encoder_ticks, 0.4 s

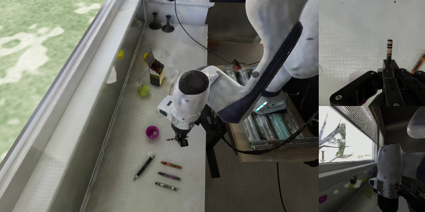R joints -13 9 38 -143 -11 151 28, 428 215 81, 2 2 -100, -12 99 2, 7. Camera 517 452 721, -3 -52 -85, -100 6 0
1905,2147,2476,425,1928,3764,2366,7

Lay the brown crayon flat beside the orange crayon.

2015,2263,2403,517,1825,3748,2626,0
